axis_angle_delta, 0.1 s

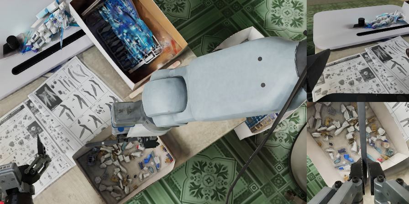R 433 -72 356, 9 18 -98, 96 -29 3, 7. L 540 197 384, 95 -16 -26, -16 -99 2, 101. Camera 220 -14 1245, 30 -13 -94, -40 -92 0

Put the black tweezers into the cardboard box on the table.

right position: 3.2 -2.0 0.5; rotation: 0.08 -0.23 -0.97 6.6; gripper: 0.0
